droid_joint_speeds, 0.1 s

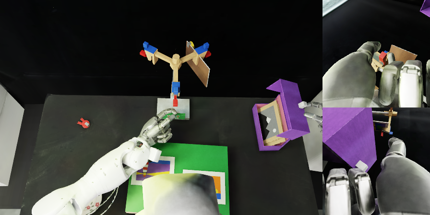R joints 55 -70 47 55 -31 43 -20, 514 -474 262, 24 91 -33, -64 41 65, 93, tips -62 -45 199, -60 -152 199, -22 -77 99, -1 -79 92, 17 -86 81. L joints 48 -39 22 89 -6 -5 12, 514 10 236, 24 -83 50, 70 -21 -68, 27, tips -45 80 196, -44 115 196, -20 76 100, 0 78 94, 19 84 83. Camera 49 44 1232, 45 1 -90, 2 -100 -1

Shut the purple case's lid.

[0.29, -0.07, -0.35, 0.14, -0.14, 0.04, 0.12, 0.00, 0.000, 0.000, 0.000, 0.000, 0.000, 0.000, 0.000, 0.000, 0.000, 0.000, 0.000, 0.000, 0.000, 0.000, 0.000, 0.00, 0.00, 0.00, 0.00, 0.00, 0.00, 0.00, 0.70, 0.000, 0.000, 0.000, 0.000, 0.000, 0.000, 0.000, 0.000, 0.000, 0.000, 0.000, 0.000, 0.000, 0.000, 0.000]
